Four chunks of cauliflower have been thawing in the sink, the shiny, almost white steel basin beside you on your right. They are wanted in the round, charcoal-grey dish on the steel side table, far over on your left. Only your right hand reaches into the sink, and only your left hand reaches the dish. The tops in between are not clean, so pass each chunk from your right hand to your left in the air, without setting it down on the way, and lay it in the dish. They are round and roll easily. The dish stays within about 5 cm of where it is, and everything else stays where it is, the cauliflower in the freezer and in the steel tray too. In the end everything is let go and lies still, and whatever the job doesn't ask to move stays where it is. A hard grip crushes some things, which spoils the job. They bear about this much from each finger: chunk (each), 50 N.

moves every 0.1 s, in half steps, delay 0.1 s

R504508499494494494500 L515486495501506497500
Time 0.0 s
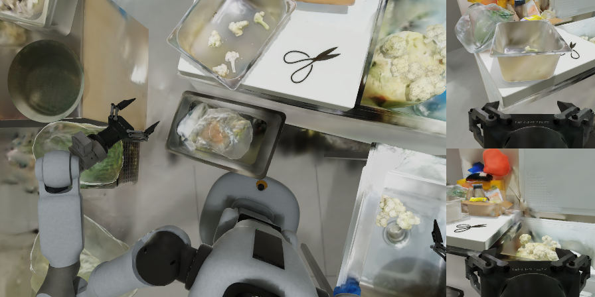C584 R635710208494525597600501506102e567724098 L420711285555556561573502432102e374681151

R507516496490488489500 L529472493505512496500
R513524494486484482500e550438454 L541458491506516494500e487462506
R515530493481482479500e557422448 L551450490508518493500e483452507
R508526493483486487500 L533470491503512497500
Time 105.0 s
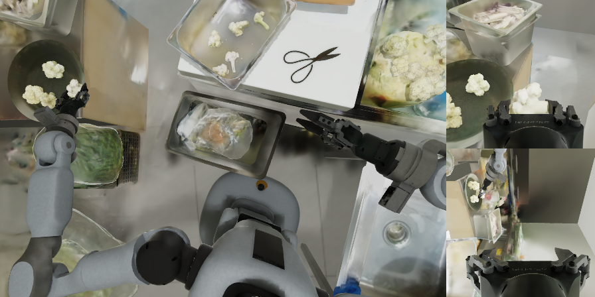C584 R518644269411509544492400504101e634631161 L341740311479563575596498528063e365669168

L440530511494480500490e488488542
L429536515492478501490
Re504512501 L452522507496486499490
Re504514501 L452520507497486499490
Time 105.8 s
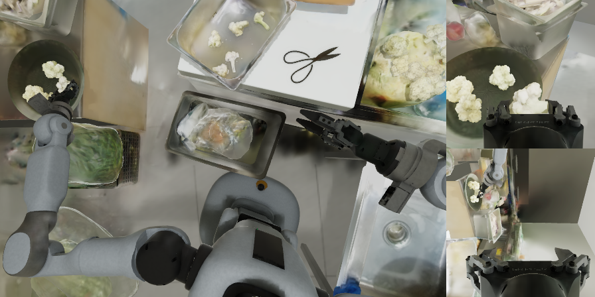C584 R518644269411509544492400504101e635633161 L323751316465568564587499549063e362669184

L459518503498488501490
L466514505498490501490
L472508505498490501490
L476508504498492501490
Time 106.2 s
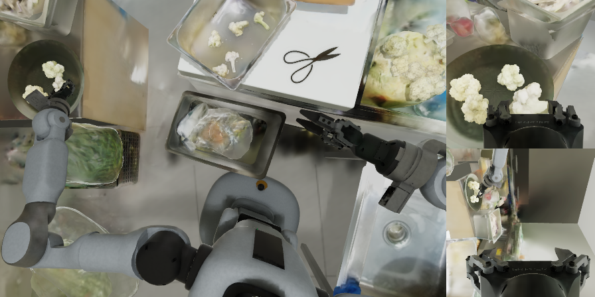C584 R518644269411509544492400504101e635633161 L316755317460570560584500555063e361668189

L480506504500494500490
L482504502
L484502501500496500490
Re504512501 L486502502499496498490
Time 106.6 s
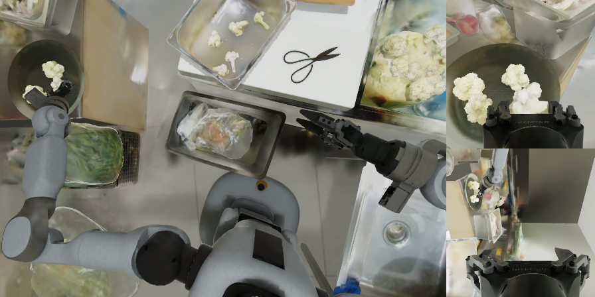C584 R518644269411509544492400504101e635633161 L314757318459570558582501558063e361668192

Re504514501 L486502502499494498490
L486502502
L490502501
L492500501
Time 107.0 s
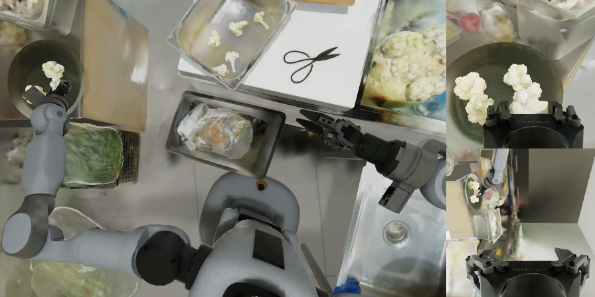C584 R518644269411509544492400504101e635635161 L312758318458571557581500559063e361668194

L494498500e499492504
L496496501
L494496500
L496496501
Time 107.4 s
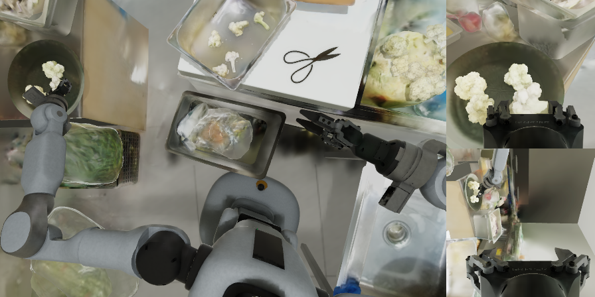C584 R518644269411509544492400504101e635635161 L312758318458571556580500559063e361667195

L496496499
hold
hold
hold
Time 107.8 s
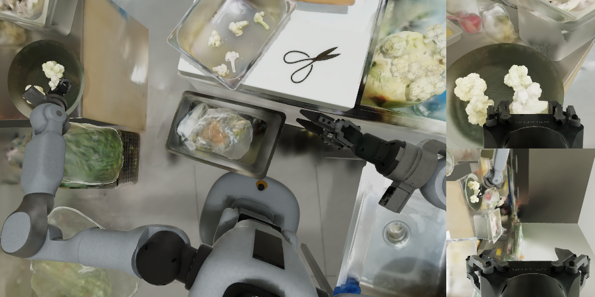C584 R518644269411509544492400504101e635635161 L311757319458571557580500560063e361667195

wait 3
L491514511
L482526523
L478534524
L476534523
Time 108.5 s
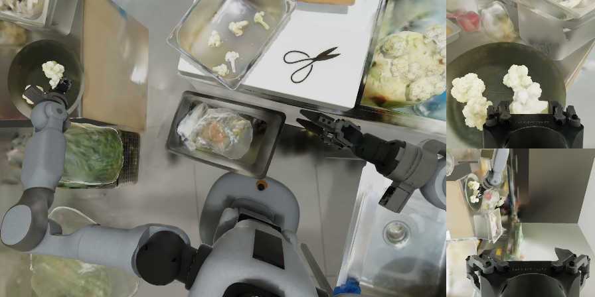C584 R518644269411509544492400504101e635635161 L309761322458571557580500560063e361667200

L478538516
L482538514
L486542509
L489544506
